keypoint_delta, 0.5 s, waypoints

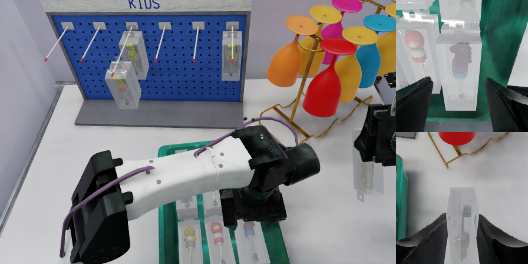R 303 477 372, -5 53 84, 100 1 6, 30. L 80 634 289, -4 97 23, 99 2 11, 68. Camera 751, -3 76 65, 100 4 0

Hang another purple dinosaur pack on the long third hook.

R500500500514500501486500499 L500531499495501499504501500
